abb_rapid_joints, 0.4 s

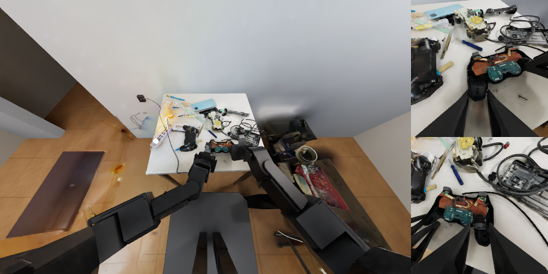R joints 1 18 31 -105 -25 -21 58, 458 -109 40, 48 28 -83, 22 -96 -19, 34. L joints 5 -16 -63 98 16 44 -33, 438 14 24, 73 -24 -64, -32 -95 0, 32. Torso joints 53. Base. Camera 219 26 582, 50 1 -87, 1 -100 -1
T_ROB_R: MoveAbsJ [1.3,18.3,31.1,-104.8,-25.0,-21.0,58.0], vmax, fine, tool0;
T_ROB_R: g_MoveTo 34.3;
T_ROB_L: MoveAbsJ [4.6,-16.4,-62.9,97.6,15.9,43.9,-33.0], vmax, fine, tool0;
T_ROB_L: g_MoveTo 31.7;
Set_torso [52.7];
Set_base [0.0,0.0,0.0];

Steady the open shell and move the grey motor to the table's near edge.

T_ROB_R: MoveAbsJ [0.8,17.7,31.1,-103.4,-25.2,-20.5,57.1], vmax, fine, tool0;
T_ROB_R: g_MoveTo 33.9;
T_ROB_L: g_MoveTo 27.1;
